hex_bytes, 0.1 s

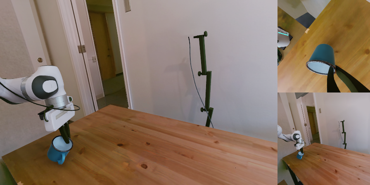R -380 391 620, 4 99 -12, -1 12 99, 9. Camera 475, -4 31 95, 99 13 0

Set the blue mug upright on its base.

80A7FD7FF813729811FFF
